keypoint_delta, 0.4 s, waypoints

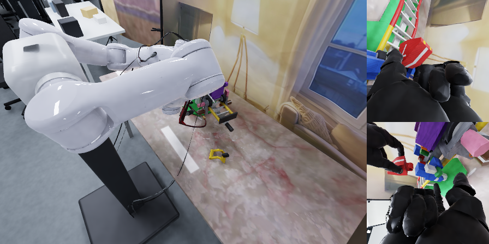R 35 603 710, 71 68 17, 22 1 -98, 40, tips -22 -126 181, -18 -178 185, -18 -134 104, -4 -136 98, 14 -135 95. L 98 515 820, -16 92 35, 91 0 42, 41, tips 3 127 198, 5 180 186, 1 131 108, 14 131 99, 30 132 94. Camera 773, 0 75 66, 100 0 0

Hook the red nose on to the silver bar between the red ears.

R500500500499500504501500495t500500500i500500500l500500500 L517506484486499497509498509t500500500
